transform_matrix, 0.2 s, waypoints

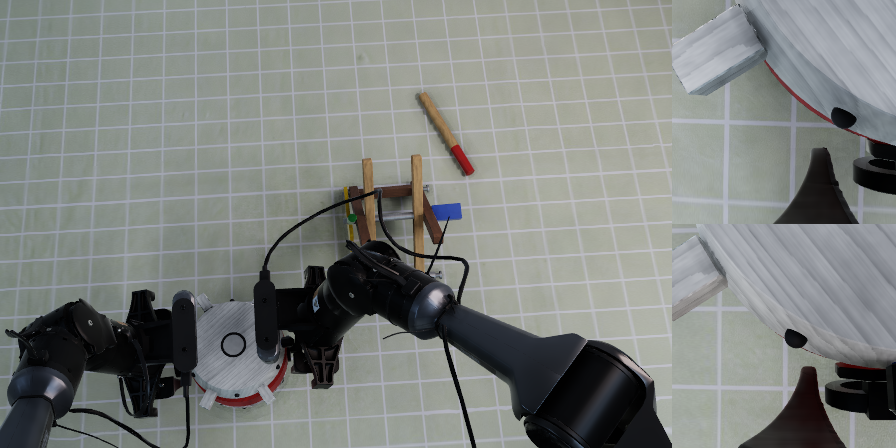R 245 77 53, -9 34 -94, 100 4 -8, 52. L 234 228 52, 10 -33 -94, -99 -4 -9, 51. Camera -5 42 1074, 37 -2 -93, -4 -100 0
right matrix: -0.010 0.996 -0.091 0.245 0.940 0.040 0.340 0.077 0.342 -0.082 -0.936 0.053; gripper: 0.052
left matrix: 0.012 -0.995 0.100 0.234 -0.943 -0.044 -0.330 0.228 0.333 -0.090 -0.939 0.052; gripper: 0.051

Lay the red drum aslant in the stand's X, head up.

right matrix: -0.024 0.995 -0.098 0.241 0.941 0.056 0.334 0.076 0.338 -0.084 -0.938 0.050
left matrix: 0.017 -0.995 0.099 0.232 -0.940 -0.049 -0.337 0.226 0.340 -0.088 -0.936 0.050; gripper: 0.052
